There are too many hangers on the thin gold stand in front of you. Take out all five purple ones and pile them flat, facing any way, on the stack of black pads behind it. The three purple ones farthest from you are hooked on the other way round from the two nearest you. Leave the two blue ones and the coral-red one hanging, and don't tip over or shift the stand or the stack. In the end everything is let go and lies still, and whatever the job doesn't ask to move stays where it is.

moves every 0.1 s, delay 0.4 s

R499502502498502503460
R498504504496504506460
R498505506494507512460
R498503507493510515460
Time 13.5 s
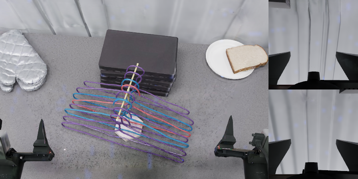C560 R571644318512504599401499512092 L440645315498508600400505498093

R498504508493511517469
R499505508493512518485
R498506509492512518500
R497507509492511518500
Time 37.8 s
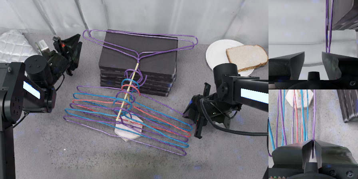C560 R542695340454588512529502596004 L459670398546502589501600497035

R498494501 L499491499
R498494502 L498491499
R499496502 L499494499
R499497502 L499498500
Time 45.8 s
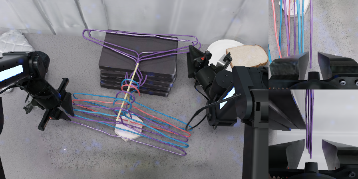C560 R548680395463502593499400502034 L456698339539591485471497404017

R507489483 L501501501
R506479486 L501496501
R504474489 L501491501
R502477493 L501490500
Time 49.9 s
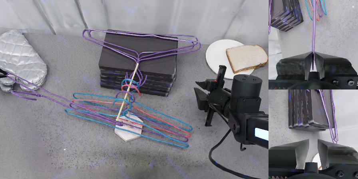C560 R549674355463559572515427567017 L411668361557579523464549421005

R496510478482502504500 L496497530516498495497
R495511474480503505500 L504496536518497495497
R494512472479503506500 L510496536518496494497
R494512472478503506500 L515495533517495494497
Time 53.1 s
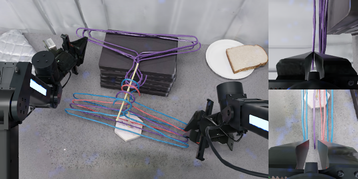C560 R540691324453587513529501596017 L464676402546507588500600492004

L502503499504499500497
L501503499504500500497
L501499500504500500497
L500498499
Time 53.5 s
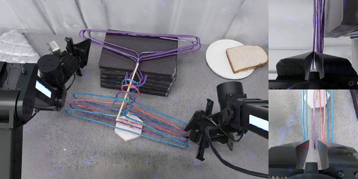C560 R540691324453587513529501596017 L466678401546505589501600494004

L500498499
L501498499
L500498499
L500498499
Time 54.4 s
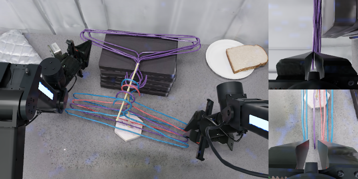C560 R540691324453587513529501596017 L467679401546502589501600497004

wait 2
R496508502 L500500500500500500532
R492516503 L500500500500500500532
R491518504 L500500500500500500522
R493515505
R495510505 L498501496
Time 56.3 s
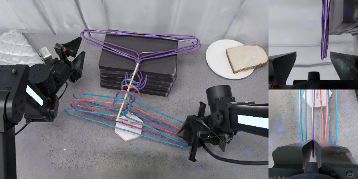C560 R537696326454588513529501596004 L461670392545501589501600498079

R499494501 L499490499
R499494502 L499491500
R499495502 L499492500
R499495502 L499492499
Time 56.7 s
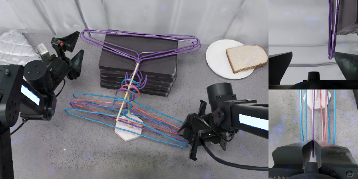C560 R537694325454588512529502596004 L461666391545501589501600498085

R499495502 L499492499
R499496502 L499495500
R499498502 L499498500
R499498502
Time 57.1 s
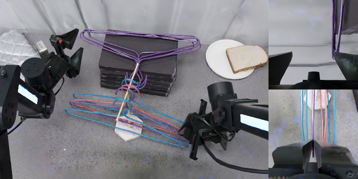C560 R537693325454588512529502596004 L461663391545502589501600498085

R499498502
R499498501
hold
hold
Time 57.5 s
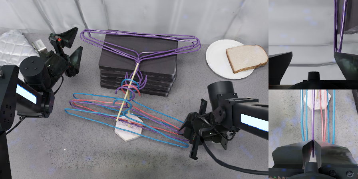C560 R537692325454588513529501596004 L461662391545502589501600497085

hold
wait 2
R504494499501499500497
R509489497502498500497
R517482494503497500497
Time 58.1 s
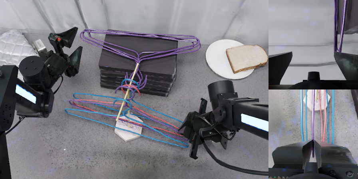C560 R537692326454588513529501596004 L461662391545502589501600497085

R523479492503496500497
R527478492503496499497
R529480492503495499497
R531482492504495498497
R532484492504494498497
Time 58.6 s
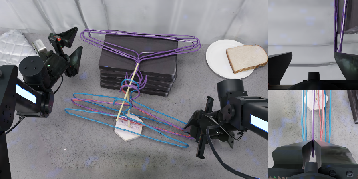C560 R543686325453587516528498596004 L461662391545502589501600497085

R523490494503495499497
R523492495503495499497
R528490496504495498497
R525492497504496498497
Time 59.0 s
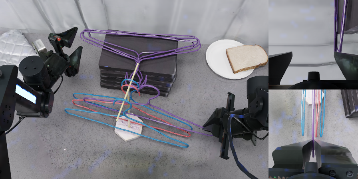C560 R555678323454587518524492597004 L461662391545502589501600497085

R526493497505495498497
R531492497506494498497
R527493498506495498497
R525494498507494497497
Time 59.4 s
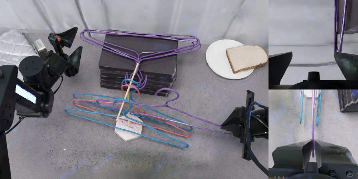C560 R566674323455587521521487597004 L461662391545502589501600497085

R528493500508494497497
R528493502509494497497
R523494503509494498497
R518494504509495498497
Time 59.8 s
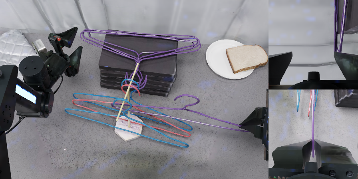C560 R576672323456586526516479597004 L461662391545502589501600497085

R516495506509496498497
R515495509510497498497
R515494513512497498497
R513493518514498497497
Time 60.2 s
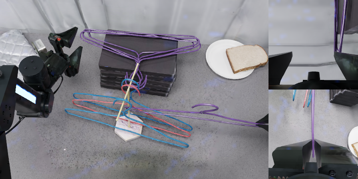C560 R587669324457584533511468594004 L461662391545502589501600497085

R510492522516498497497
R505492526517499498497
R500493528517500498497
R494494532518501498497
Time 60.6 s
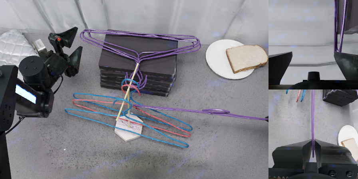C560 R592667328458580543508456589004 L461662391545502589501600497085

R490493535519501498497
R487494535519501499497
R486495534518502498497
R484495533516502498497
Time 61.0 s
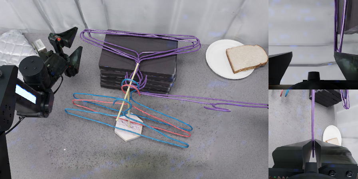C560 R592665338460571559506438578004 L461662391545502589501600497085

R484495533516502497497
R485497532515503497497
R484499531515503497497
R482498532516503497497
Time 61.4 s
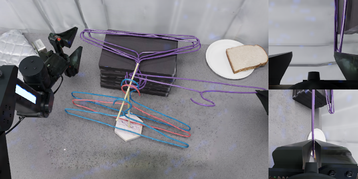C560 R585664349461557572506423564004 L461662391545502589501600497085

R481498532516504496497
R480497532516504496497
R479498532517504496497
R486497523513503497497
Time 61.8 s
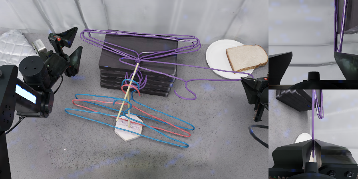C560 R578666360464545581505414550004 L461662391545502589501600497085

R486497522512503498497
R481499526514503497497
R481499525513503497497
R480497524514503497497
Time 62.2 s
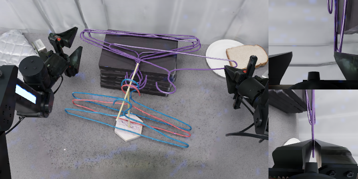C560 R568667371467533588503407536004 L461662391545502589501600497085

R480499526515503497497
R485500518511503498497
R487500515510503499497
R487500516511503498497
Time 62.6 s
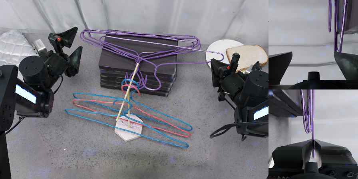C560 R561669379469522593501403524004 L461662391545502589501600497085

R487503514509503498497
R490500509507501499497
R495500507507502499497
R496503506506502499497
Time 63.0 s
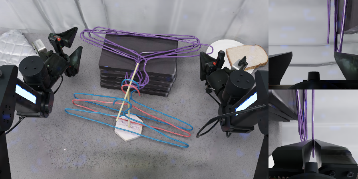C560 R554672386471512595500401513004 L461662391545502589501600497085

R495504504505502499497
R496502504504501499497
R497500503504501499497
R498502502504501499497
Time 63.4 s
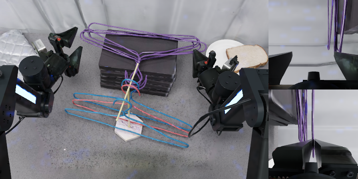C560 R550674389472507596500400507004 L461662391545502589501600497085

R499504501503501499497
R499504501503501499497
R500501500503502499497
R500499499503501499497
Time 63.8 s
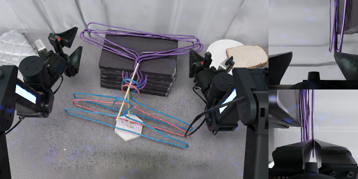C560 R549676391472505596500400505004 L461662391545502589501600497085

R501498499
hold
R501498499
hold
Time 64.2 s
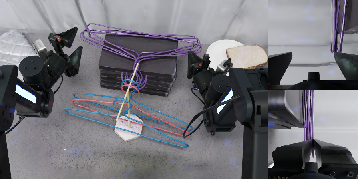C560 R548677391472504596499400504004 L461662391545502589501600497085

hold
hold
hold
hold
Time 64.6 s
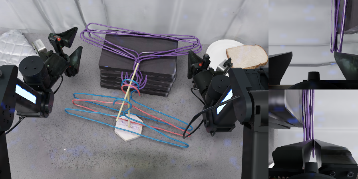C560 R548677391472503596499400503004 L461662391545502589501600497085

R500501500500501500532
R500501500500501500532
R500501500499500500522
R500501500499500500505
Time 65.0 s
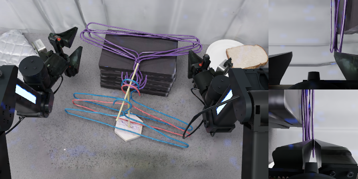C560 R549677391473502596499400502004 L461662391545502589501600497085

hold
hold
hold
R501500496
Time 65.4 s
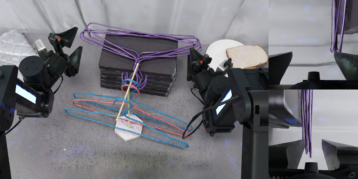C560 R549677391473502596499400502034 L461662391545502589501600497085

R502499491
R503498488
R504496487
R505493484
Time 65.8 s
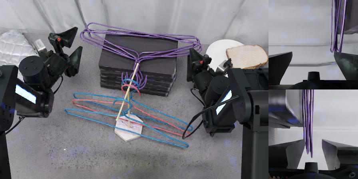C560 R549677390473503596499400503034 L461662391545502589501600497085

R505489483
R504477485502499500540
R502469488502499500540
R502461492501500500537
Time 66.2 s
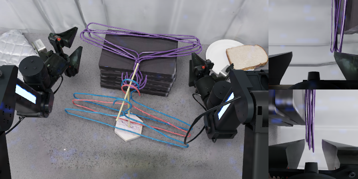C560 R550678385474505596499400504034 L461662391545502589501600497085

R501461494500500500518
R501477497499500500507
R500494499
R500505500
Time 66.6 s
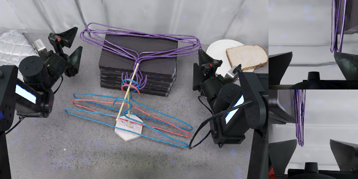C560 R552666380474502597499400502078 L461662391545502589501600497085

hold
hold
hold
hold
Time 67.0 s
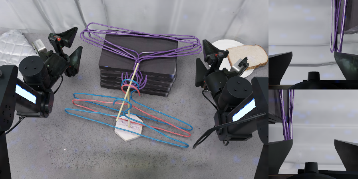C560 R552660379474503597499400502084 L461662391545502589501600497085

hold
hold
hold
hold
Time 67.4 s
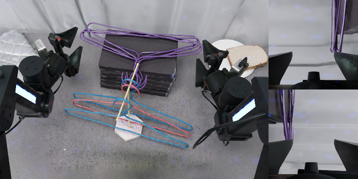C560 R552660379474503597499400503084 L461662391545502589501600497085

hold
hold
hold
hold
